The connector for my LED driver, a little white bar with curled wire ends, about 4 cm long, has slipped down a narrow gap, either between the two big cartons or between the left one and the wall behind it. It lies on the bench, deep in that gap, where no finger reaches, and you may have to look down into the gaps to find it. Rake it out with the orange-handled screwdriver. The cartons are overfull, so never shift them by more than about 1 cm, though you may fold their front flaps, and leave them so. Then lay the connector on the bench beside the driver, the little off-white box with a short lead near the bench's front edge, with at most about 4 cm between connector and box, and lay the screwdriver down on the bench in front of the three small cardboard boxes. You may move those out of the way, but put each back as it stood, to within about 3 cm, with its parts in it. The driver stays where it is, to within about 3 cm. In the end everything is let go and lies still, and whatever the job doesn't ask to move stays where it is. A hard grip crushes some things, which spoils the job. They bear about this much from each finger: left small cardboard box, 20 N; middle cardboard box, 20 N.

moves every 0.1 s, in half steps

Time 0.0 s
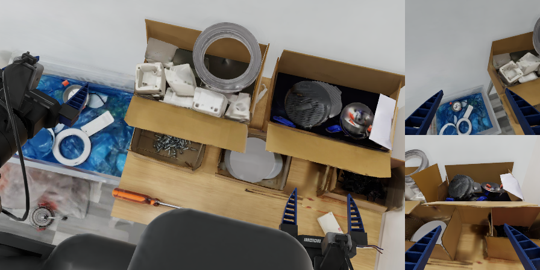C579 R558753273510526596599505489102e534691154 L435726327538557572588501452102e412717220

L502504499e500500500
L505514496498506501500e497498499
L509528489495514504500e494498500
L513540483491518505500e490496501
L519552476491524505500e489494499
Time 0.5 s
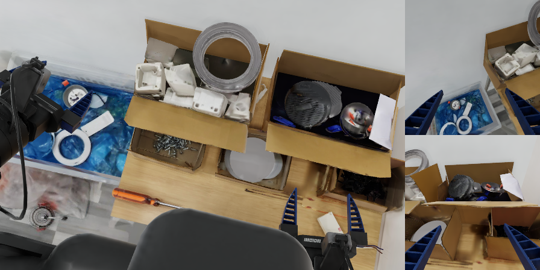C579 R558753273510526596599505489102e534691154 L437732325544561566582502443102e411717220

L522560471491528505500e486494496
L521566463489532504500e484492497
L523570456489536504500e482490498
L521572451490536501500e482490498
L520572442491538499500e482488496
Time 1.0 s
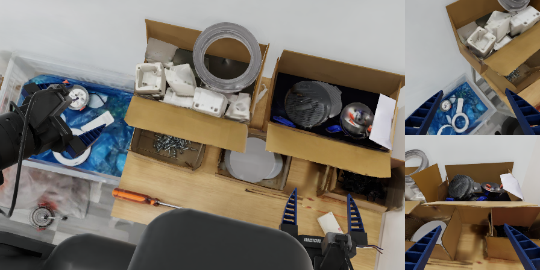C579 R558753273510526596599505489102e534691154 L443749314560566545561500420102e407715219

L519570437493538498500e480488496
L515566432492538496500e480488496
L512560428494536494500e478488499
L506554430497534491500e478486499
L503550429498532488500e480486498
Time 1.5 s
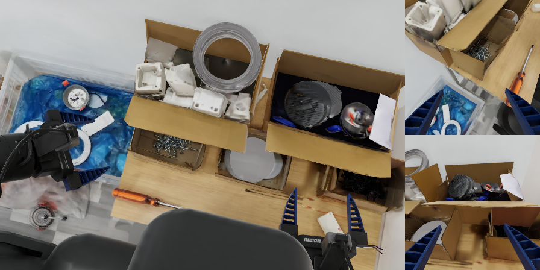C579 R558753273510526596599505489102e534691154 L446764297574563521530496405102e402712218

L498544433499528490500e480486498
L495538436501522489500e482486498
L492532439502520489500e484486497
L489530443502518489500e485488499
L488524451503514490500e485488499
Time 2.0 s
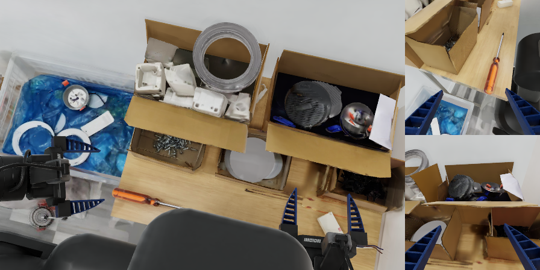C579 R558753273510526596599505489102e534691154 L445772283583555508511498401102e397709218

L487518456503510490500e487490498
L487514462504508492500e489490498
L490512470502506495500e491492499
L492508477501504496500e494494500
L495506487e496498501
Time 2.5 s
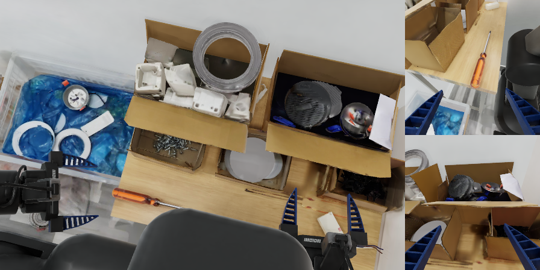C579 R558753273510526596599505489102e534691154 L442775276586550504505500400102e395707218

L497504492e498498501
hold
hold
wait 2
L520512497501512496480
L540524499501524489480
